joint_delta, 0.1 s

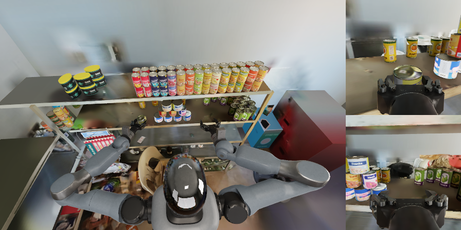R joints -100 -18 70 137 109 3 52, 538 -218 117, 96 9 -26, 9 -100 0, 94. L joints 145 14 -102 -106 -90 1 -11, 654 272 19, 91 -32 -26, -33 -94 0, 71. Camera -127 27 923, 67 0 -74, -4 -100 -3

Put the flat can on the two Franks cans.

R500500500500500500500501 L499500500500500501501488
